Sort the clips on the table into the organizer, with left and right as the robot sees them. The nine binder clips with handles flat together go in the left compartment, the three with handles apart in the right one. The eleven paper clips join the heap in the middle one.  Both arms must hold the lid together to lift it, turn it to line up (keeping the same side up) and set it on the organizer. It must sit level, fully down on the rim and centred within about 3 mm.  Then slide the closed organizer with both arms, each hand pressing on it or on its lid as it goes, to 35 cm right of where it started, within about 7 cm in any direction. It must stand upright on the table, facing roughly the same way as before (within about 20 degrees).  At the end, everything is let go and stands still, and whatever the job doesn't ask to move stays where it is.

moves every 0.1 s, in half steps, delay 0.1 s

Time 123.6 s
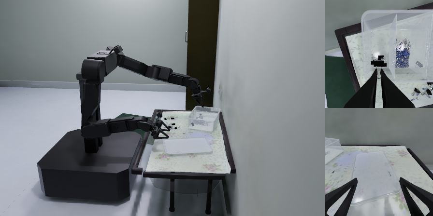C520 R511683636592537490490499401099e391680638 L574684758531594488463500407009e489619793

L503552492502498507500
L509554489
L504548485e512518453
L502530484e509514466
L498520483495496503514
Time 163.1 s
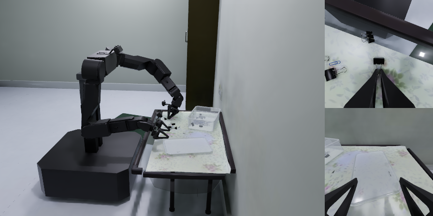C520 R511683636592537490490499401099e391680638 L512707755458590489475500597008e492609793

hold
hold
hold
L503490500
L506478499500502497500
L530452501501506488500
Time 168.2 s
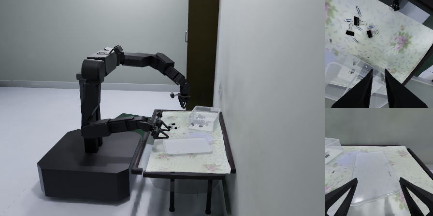C520 R511683636592537490490499401099e391680638 L537681741493600499472499596027e497596787

L460508451492496507500
L454516448494488508500
L442526441494488511500
L456516452494494508500
L463514453492494507500
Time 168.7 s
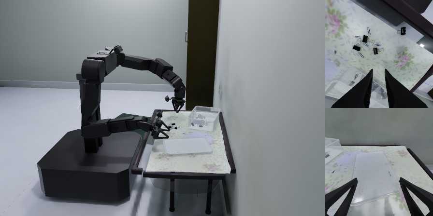C520 R511683636592537490490499401099e391680638 L525686732486599495462499593027e496606786

L459518455494488508500
L443532443491488511500e488562486
L454524451493494509500e493542487
L473516463495492503500
L474514465495488503500
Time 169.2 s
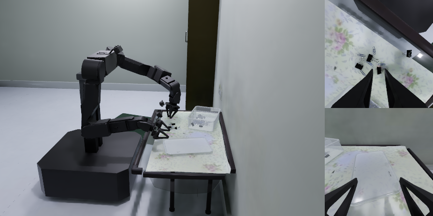C520 R511683636592537490490499401099e391680638 L514693724480598491454498589027e493619784

L457524458490490510500e480554489
L464522461492494507500e487540487
L492510478496494502500
L492508481495494503500
L491510483499496502500
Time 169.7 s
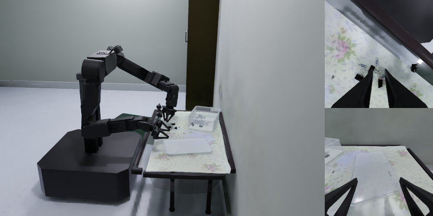C520 R511683636592537490490499401099e391680638 L507698718476596486447500585027e489629783

L489510481498496503500
L495506483
L497506488497496500500e505492497
L496508486e508488496
L503510505504498498500
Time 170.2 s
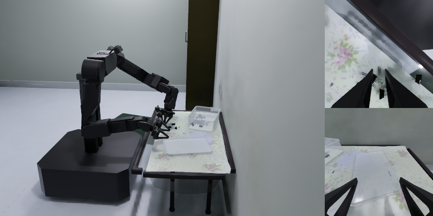C520 R511683636592537490490499401099e391680638 L502701714473595482445500583027e488633782

L514496501
L510494500e508486499
L511492499
L513494506
L517490501
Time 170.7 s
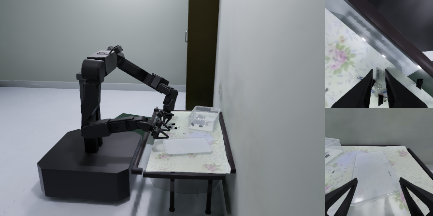C520 R511683636592537490490499401099e391680638 L501703713473594482444500583027e488632781

L516488502
L512492501
L506496502
hold
hold
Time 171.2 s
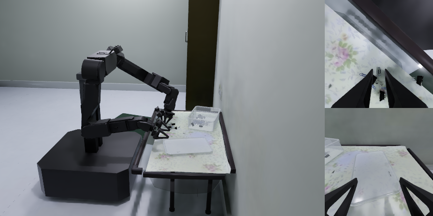C520 R511683636592537490490499401099e391680638 L503701714474595482444500583027e489631781

L503510502
L502520504
L501524508
L501520506e514476496
L501516506e518470494
L508510516
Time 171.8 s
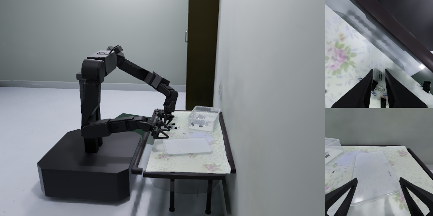C520 R511683636592537490490499401099e391680638 L502706712473595481444501583027e490629780

L506508515
L500506510
L499504507
L499504507
L499510507
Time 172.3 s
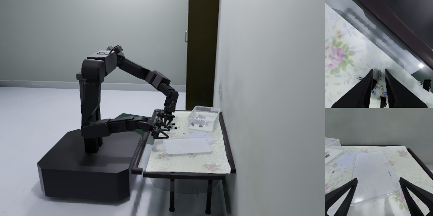C520 R511683636592537490490499401099e391680638 L503706714474595482445500583027e491627780

L499516504
L496516502e509488492
L496510499502500501495e509486492
L493508502503500502495
L494504498502500501494
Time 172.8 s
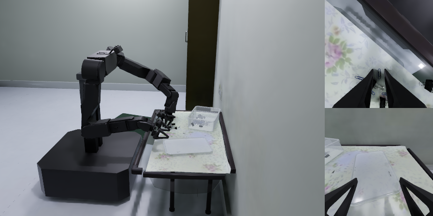C520 R511683636592537490490499401099e391680638 L504708715475595482444500583024e492625779

L497506498500500500494
L495506496500500500494
L494504495499500502494
L494506495499500502494
L494504495499500502495
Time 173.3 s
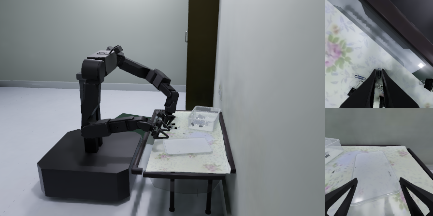C520 R511683636592537490490499401099e391680638 L505708715475595483444500583014e492625779

L492506497502500501495
L492506497502502501495
L492506497499500502495
L493506499500500503495
L493506499500502503495
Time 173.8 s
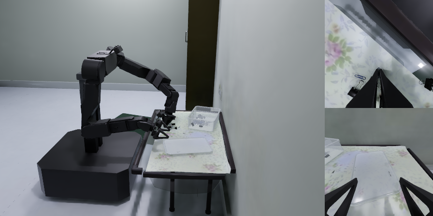C520 R511683636592537490490499401099e391680638 L505708715476595483443500582005e492625779

L493506499500500503495
L493506502502502501507
L493506499
L493506499
L492506501
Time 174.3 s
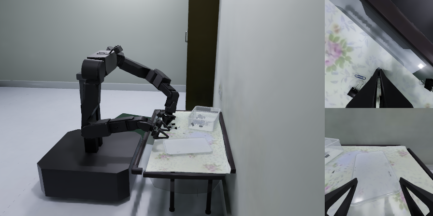C520 R511683636592537490490499401099e391680638 L505708715475595482443500582006e492625779

L493506502
L492506501
L493506499
L493506499
L496494502501500498500
L498484503
L519460505498492496500
L544436512495482491500e503462535
L577424525494474482500e502448545
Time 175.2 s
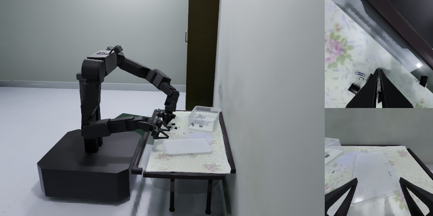C520 R511683636592537490490499401099e391680638 L506704716476596482440500580006e492623781

L603418543500474474500
L603418538499470476500
L602418532499468476500
L604420533499468476500
L607418539499468476500e504444521
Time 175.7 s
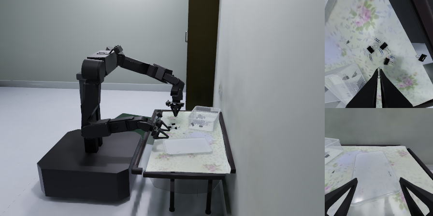C520 R511683636592537490490499401099e391680638 L526688725499598480423512562006e492614790

L594438536501474480500e507452511
L583458537504480482500
L571476533504480485500
L573482527504482488500
L579480519504482485500
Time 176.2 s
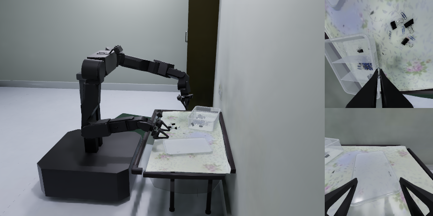C520 R511683636592537490490499401099e391680638 L546679734517597484414522545006e493607792

L575478508501484486500
L562496493500490490500
L565510492502490491500
L551534490502494494500
L536548483
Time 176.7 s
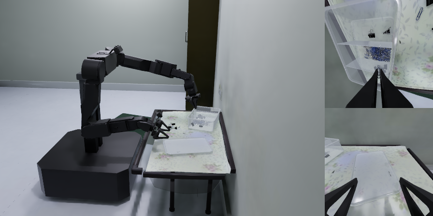C520 R511683636592537490490499401099e391680638 L563682738528595489411530534006e496606785

L517534488
L511538489
L513554487
L507560485
L501556483
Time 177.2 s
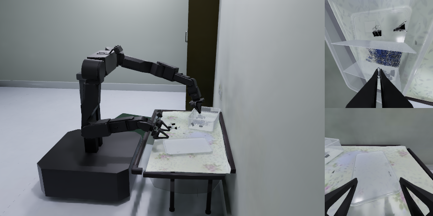C520 R511683636592537490490499401099e391680638 L570691737530595488411532533005e499608774

L501532488
L501516493
L497510490500500500514
L496512489502502501507
L490502484
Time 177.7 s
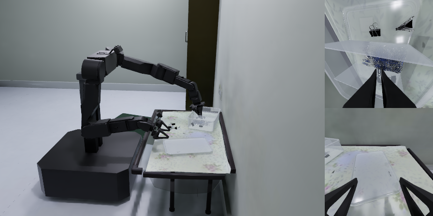C520 R511683636592537490490499401099e391680638 L571697737530595490411531532012e500610769

L487490484
L480458487
L477430490493502499500
L470416502493498499500
L461408495493496499500
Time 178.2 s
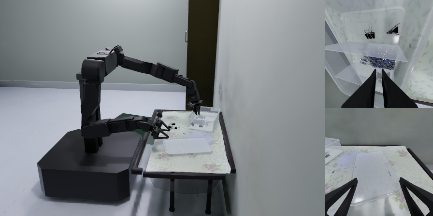C520 R511683636592537490490499401099e391680638 L565692738526596493409527532013e498610776

L450428466489496501516
L438460456488492506516
L430490460487490510509e469558536
L429506461489488511500e470562528
L435500454487484510500
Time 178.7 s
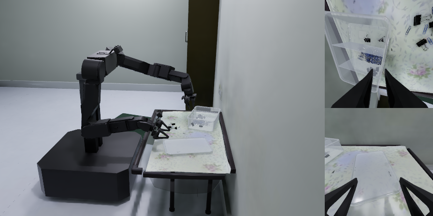C520 R511683636592537490490499401099e391680638 L552681733522597491405523519028e492614789

L440490450489488507500
L455488460489494504500
L456502465491492505500
L450508460488484509500
L438514449487486510500
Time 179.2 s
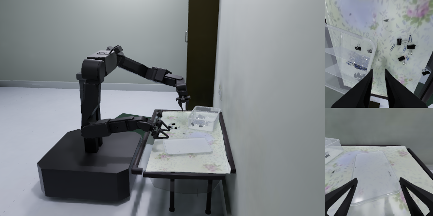C520 R511683636592537490490499401099e391680638 L540681724516598487401517503028e488623792

L454508461491494505500
L461512459489494504500
L459520455487488507500e490524497
L443538450485488509500e485532493
L454528461491496505500
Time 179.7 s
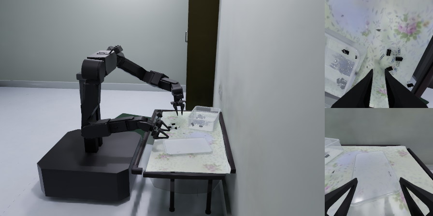C520 R511683636592537490490499401099e391680638 L530687717512597481401510486028e484631792

L453530460491496505500
L462528457489492504500
L456528452488496506500
L464522459491496505500
L476512466490496503500
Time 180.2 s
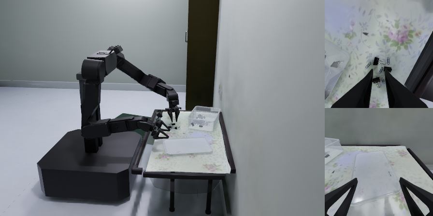C520 R511683636592537490490499401099e391680638 L521697711508597476403503477028e480638791

L485502473493500499500
L486500476494500501500e501504493
L489500476493500499500e501504493
L486504476496502499500
L487504477
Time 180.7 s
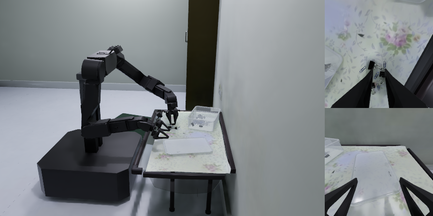C520 R511683636592537490490499401099e391680638 L519699709509596474404502473028e479640790

L481508475493502502500
L480512477
L482510481496500502500
L489502481
L491498483
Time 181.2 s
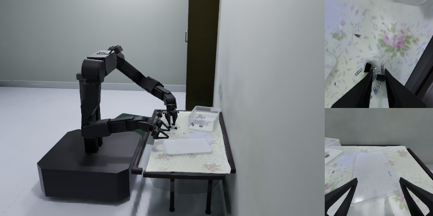C520 R511683636592537490490499401099e391680638 L517702707508596472404500471028e478642790

L494496482
L492496484
L492496484
L494498488
L496498492
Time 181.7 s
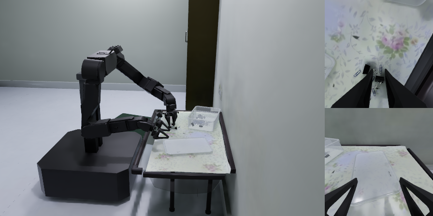C520 R511683636592537490490499401099e391680638 L516702706508595471404500472028e478642789

L499496494
L500498497
hold
hold
L498508499
L497514498
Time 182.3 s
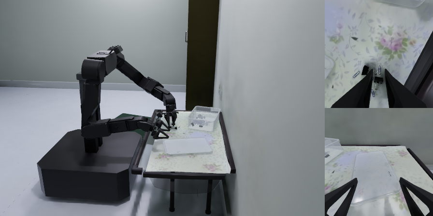C520 R511683636592537490490499401099e391680638 L516702705508595471404500472028e478643789

L496518499
L499520502502502501500
L500522503
L501524506
L499520504
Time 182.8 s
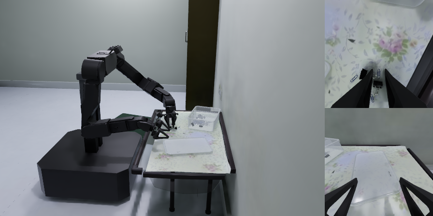C520 R511683636592537490490499401099e391680638 L516704704508595469404500474028e478644788

L498516506
L498510506
L499508504
L501506506
L499506504
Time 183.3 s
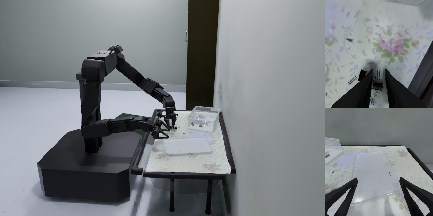C520 R511683636592537490490499401099e391680638 L516706704508595470404500474028e478644787

L500504503
hold
hold
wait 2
L502502501
L502504504
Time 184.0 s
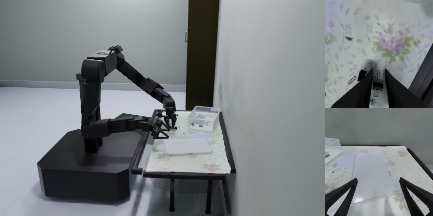C520 R511683636592537490490499401099e391680638 L516706705508595470404500474028e478644787

L502508504
L500512503
L500510503500500500495
L499506502500500500495
L497506500500500500494
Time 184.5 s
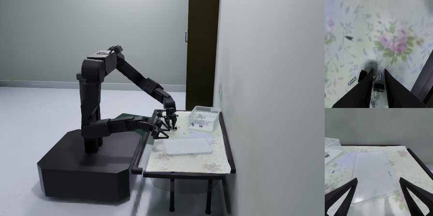C520 R511683636592537490490499401099e391680638 L516708705508595470404500474025e478644787

L497506500502500501494
L498506503502500501494
L499504502500500500494
L498506503502500501494
L499506504502498501495
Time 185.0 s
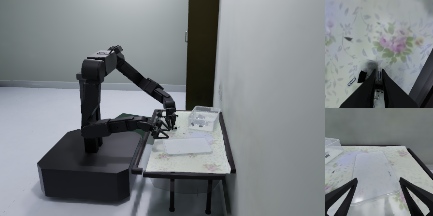C520 R511683636592537490490499401099e391680638 L516708705508595470403500474014e478644787

L500504503500498500495
L498504503500500500495
L499506504502500501495
L499506504502500501495
L499504504502498501495
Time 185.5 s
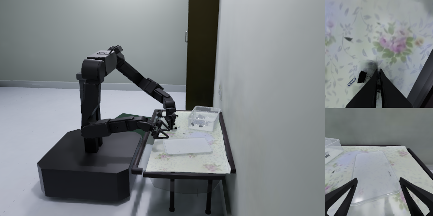C520 R511683636592537490490499401099e391680638 L516708704508595470403500474006e478644787

L499504504502498501495
L499504502500500500507
L499504502
L499504504
L499504504
L499504504
L499504504
L498504503
L499504504
L501494506
L502484507
L518454516504508498500
L533426523508514493500
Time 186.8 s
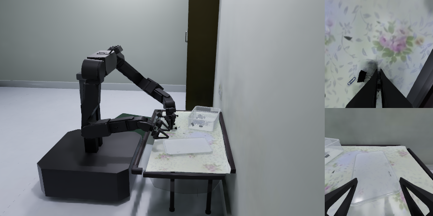C520 R511683636592537490490499401099e391680638 L515707705507596472403500476006e478643787

L569400539510518485500
L586386550511522480500
L586392555513522480500
L579400558515524481500
L577426558512520484500
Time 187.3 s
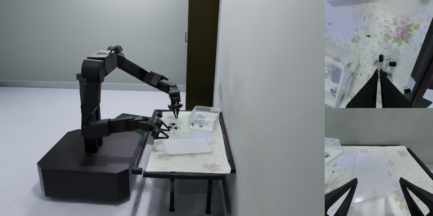C520 R511683636592537490490499401099e391680638 L527689714510598481401510498006e485630791

L575444557510514485500
L566460555508510486500
L566470555507512488500
L575474557507512485500
L578476559507510485500
